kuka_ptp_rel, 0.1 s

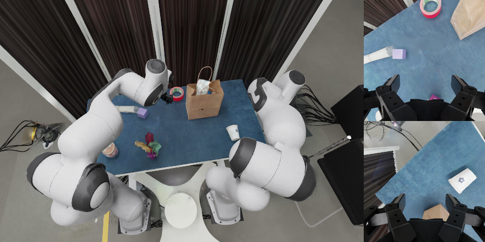R joints -21 -17 -13 -143 8 138 43, 416 -500 284, 25 2 -97, -77 61 -19, 65. L joints -41 -17 13 -133 16 125 -54, 460 55 346, 22 7 -97, -43 -89 -16, 82. Camera -133 -22 1202, 47 -3 -88, -9 -100 -2

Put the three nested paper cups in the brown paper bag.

R: PTP_REL {A1 0.20, A2 0.48, A3 0.07, A4 -0.15, A5 0.72, A6 0.86, A7 0.79}
R: GRIP(65.4)
L: PTP_REL {A1 0.51, A2 -1.52, A3 0.57, A4 -1.10, A5 0.06, A6 -0.45, A7 1.32}
L: GRIP(82.3)
